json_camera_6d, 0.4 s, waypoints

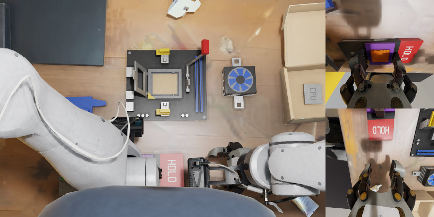R 121 132 953, -41 16 90, -3 -99 16, 54. L -56 144 996, 0 8 100, 100 -3 0, 77. Camera 1036, 0 -16 -99
{"right": {"position": [0.121, 0.132, 0.953], "rotation": [-0.911, -0.037, -0.410, -0.031, -0.987, 0.158], "gripper": 0.054}, "left": {"position": [-0.056, 0.144, 0.996], "rotation": [-0.030, -0.996, 0.083, 1.000, -0.030, 0.000], "gripper": 0.077}}

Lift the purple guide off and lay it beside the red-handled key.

{"right": {"position": [0.120, 0.131, 0.953], "rotation": [-0.910, -0.040, -0.412, -0.026, -0.988, 0.155], "gripper": 0.053}, "left": {"position": [-0.056, 0.144, 0.996], "rotation": [-0.034, -0.995, 0.094, 0.999, -0.034, 0.001], "gripper": 0.052}}
